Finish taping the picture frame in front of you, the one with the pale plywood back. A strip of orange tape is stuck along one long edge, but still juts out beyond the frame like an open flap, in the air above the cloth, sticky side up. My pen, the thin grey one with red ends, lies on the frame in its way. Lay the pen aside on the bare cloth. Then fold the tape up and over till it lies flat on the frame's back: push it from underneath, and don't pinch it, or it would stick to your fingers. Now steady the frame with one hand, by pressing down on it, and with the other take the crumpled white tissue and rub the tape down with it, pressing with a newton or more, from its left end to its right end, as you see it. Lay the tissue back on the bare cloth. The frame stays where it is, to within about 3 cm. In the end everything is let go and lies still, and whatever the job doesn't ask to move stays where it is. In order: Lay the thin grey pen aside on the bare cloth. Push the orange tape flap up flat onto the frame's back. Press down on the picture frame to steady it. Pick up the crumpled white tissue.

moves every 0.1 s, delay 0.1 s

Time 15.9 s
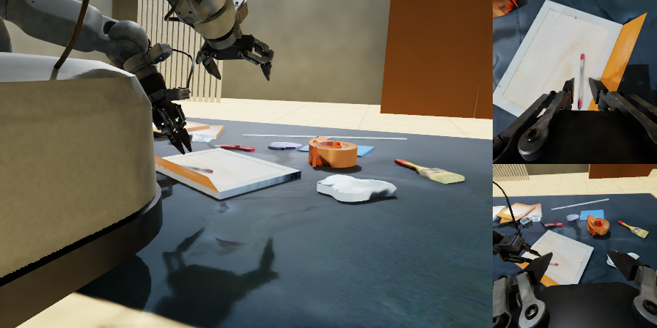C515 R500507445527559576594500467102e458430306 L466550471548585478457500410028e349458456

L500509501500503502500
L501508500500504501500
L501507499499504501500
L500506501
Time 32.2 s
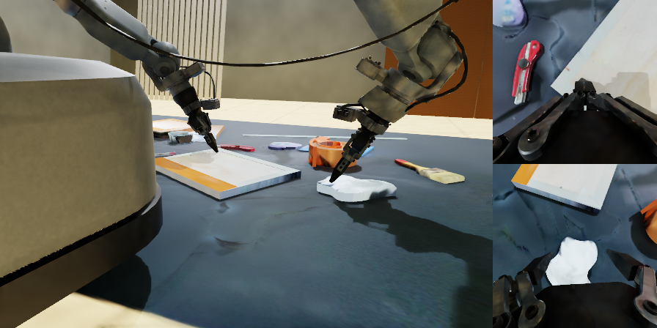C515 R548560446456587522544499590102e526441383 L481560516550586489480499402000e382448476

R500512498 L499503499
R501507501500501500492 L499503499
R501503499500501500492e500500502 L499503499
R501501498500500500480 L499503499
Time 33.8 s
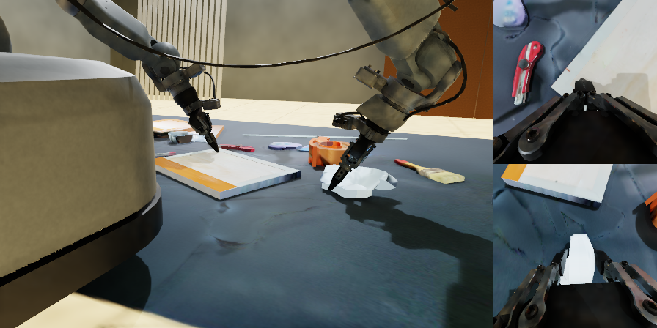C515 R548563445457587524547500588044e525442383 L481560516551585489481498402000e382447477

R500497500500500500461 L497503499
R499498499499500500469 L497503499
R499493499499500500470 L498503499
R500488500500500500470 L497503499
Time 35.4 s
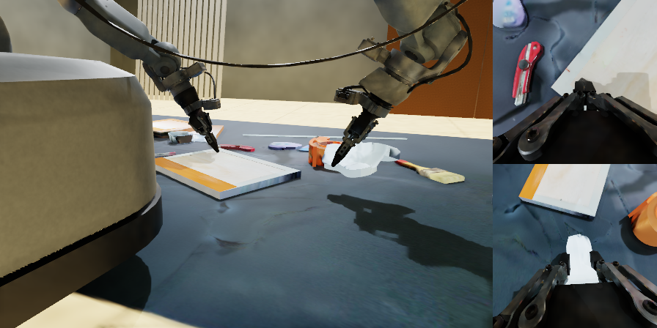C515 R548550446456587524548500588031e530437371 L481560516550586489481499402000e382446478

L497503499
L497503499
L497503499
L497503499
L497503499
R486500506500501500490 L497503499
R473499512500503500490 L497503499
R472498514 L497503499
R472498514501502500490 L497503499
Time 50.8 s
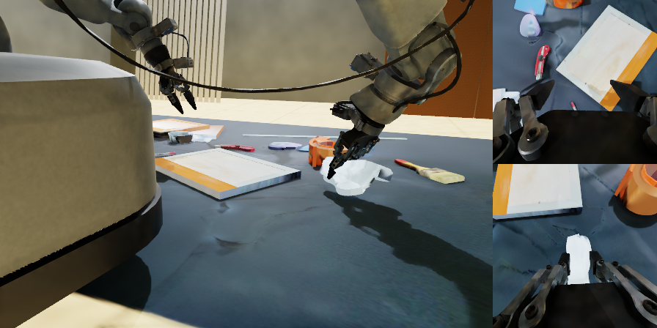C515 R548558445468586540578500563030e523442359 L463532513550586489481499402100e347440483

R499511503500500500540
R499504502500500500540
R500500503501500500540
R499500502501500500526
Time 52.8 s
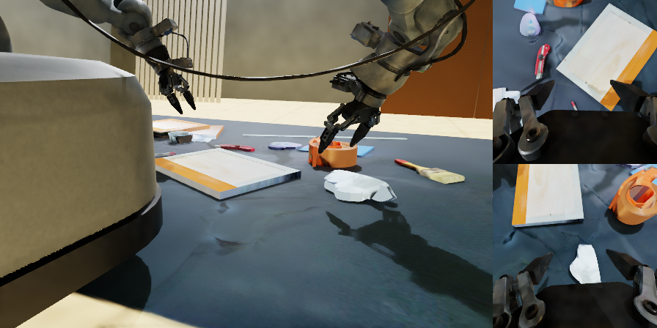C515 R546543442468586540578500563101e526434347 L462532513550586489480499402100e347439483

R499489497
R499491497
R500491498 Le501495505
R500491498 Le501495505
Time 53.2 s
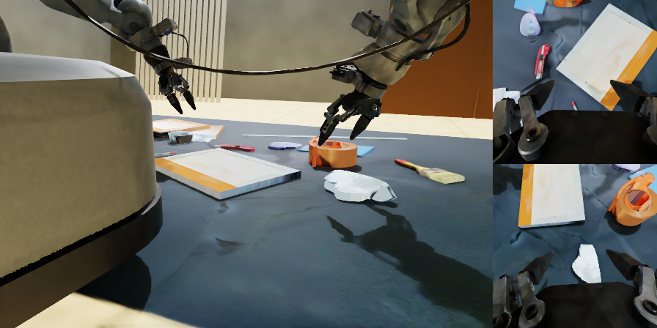C515 R545539441468586540577500563101e527431344 L463532513550586489481499402100e347439483

R500492498
R501492498
R501495499
R502497500
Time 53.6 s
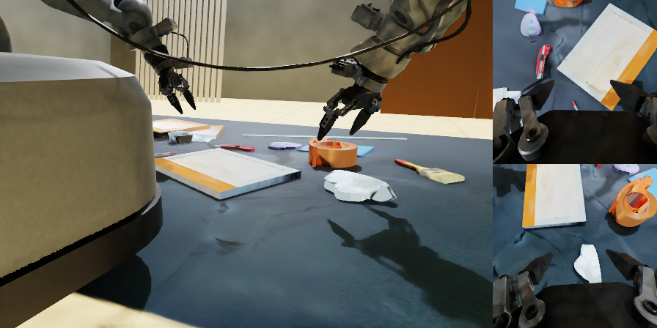C515 R545536440467586540577500563101e527429342 L462532513550586489480499402100e347438484

R502499501
R502499501
R502499501
R502499501
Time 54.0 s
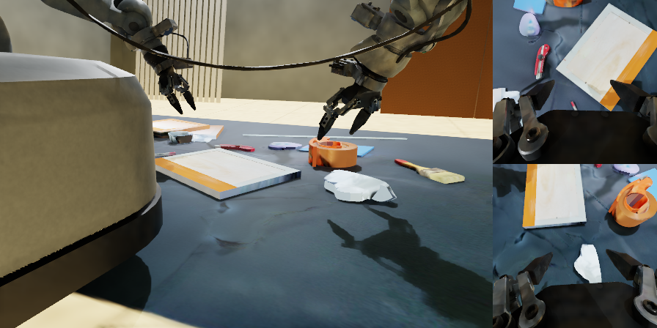C515 R545536440467586540577500563101e527429342 L463532513550586489480499402100e347438484

hold
hold
hold
hold
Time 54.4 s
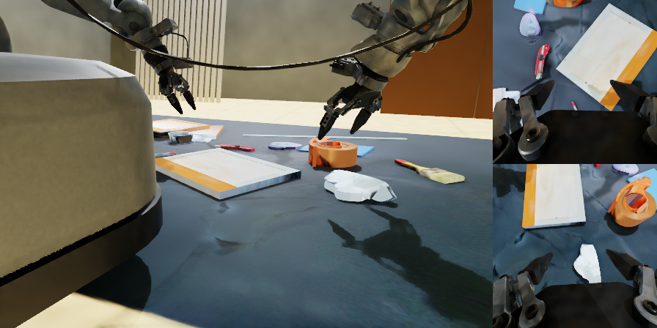C515 R545536440468586540577500563101e527429342 L463532513550586489480499402100e347438484

hold
hold
hold
hold
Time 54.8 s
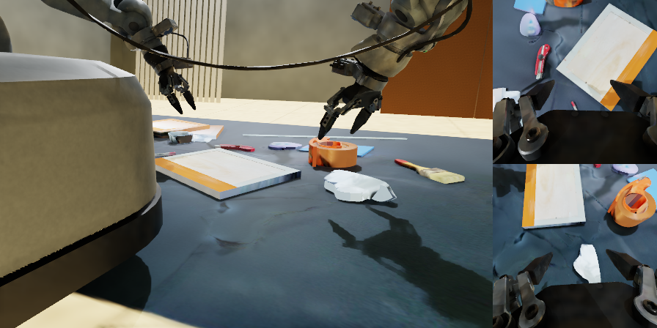C515 R545536440468586540577499563101e527429342 L463532513550586489480499402100e347438484

hold
hold
hold
hold
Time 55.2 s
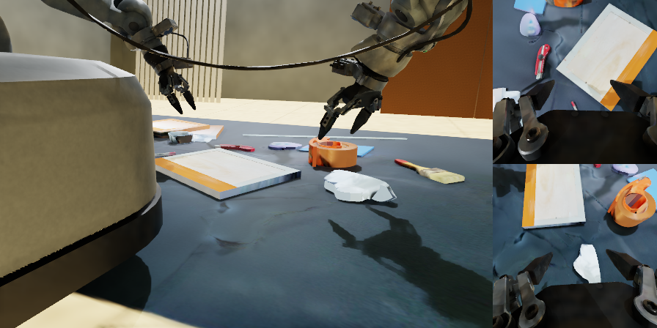C515 R545536440468586540577499563101e527429342 L463532513550586489480499402100e347438484

done
